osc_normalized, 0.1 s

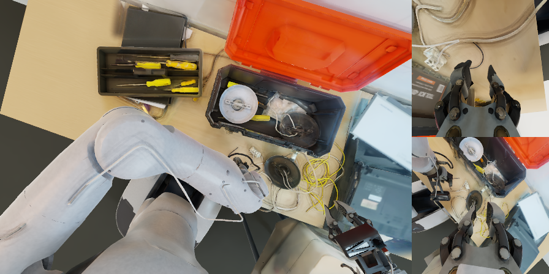R 349 -290 302, 39 55 -74, 88 -45 14, 21. L 263 -83 53, 0 0 -100, -90 44 0, 32. Camera 373 93 770, -9 -4 -100, 53 -85 -1

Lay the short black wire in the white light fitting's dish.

[0.000, 0.000, 0.000, 0.000, 0.000, 0.000, 0.65, 0.005, 0.003, -0.042, 0.005, -0.005, -0.006, 0.51]
